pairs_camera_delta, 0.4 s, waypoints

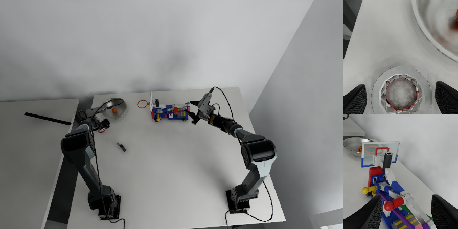R 95 -36 1025, -74 -34 58, 55 -80 23, 56. L -425 71 1153, -15 10 98, 96 -24 17, 77. Camera 1029, -1 -57 -82

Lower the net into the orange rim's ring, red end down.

R: position x=+0 y=+1 z=+0 rotation rx=+0.1 ry=+0.2 rz=+0.0 grip=+1 | L: rotation rx=+0.2 ry=+0.5 rz=+0.2 grip=-54
